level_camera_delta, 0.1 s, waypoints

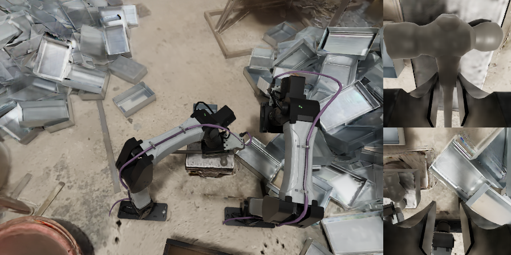R 269 636 384, 2 87 48, 100 1 -6, 34. L 74 774 358, 31 95 1, -3 2 -100, 23. Camera 919, 0 85 53, 100 0 0

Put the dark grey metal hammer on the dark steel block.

R499500500500499500501 L501503494497502499477
